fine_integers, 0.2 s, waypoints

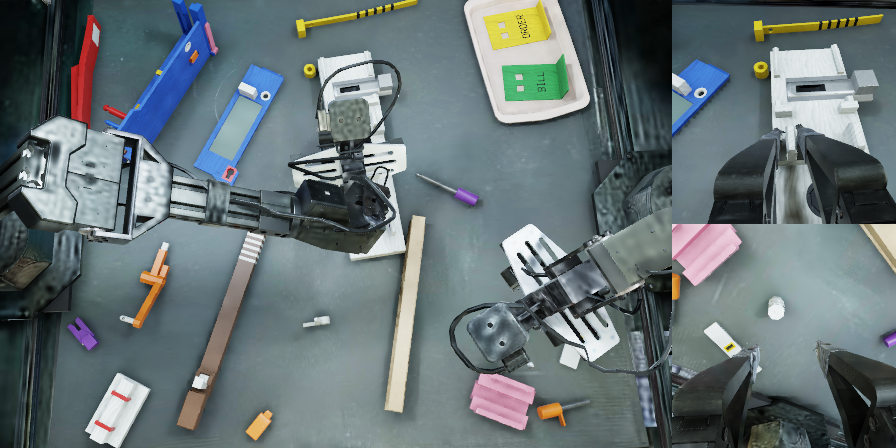R -122 -226 128, -5 6 -100, 87 50 -1, 41. L 153 -6 54, 86 10 -50, 11 -99 0, 8. Camera -199 8 874, 24 0 -97, -4 -100 -1
-12166,-22587,12755,-15323,-26558,-407,4118,15337,-640,5383,-26722,-1552,-15412,755

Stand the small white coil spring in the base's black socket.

-12518,-23141,9683,-15246,-26986,-236,4158,15350,-665,5382,-26717,-1634,-15441,0
